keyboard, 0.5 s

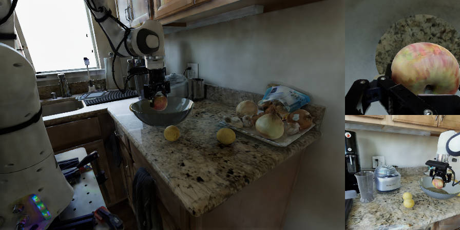R -76 236 758, -1 100 -1, 66 1 76, 82. Camera 333, -2 36 93, 100 5 0

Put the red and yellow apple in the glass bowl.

> d11 f44 s6 x35
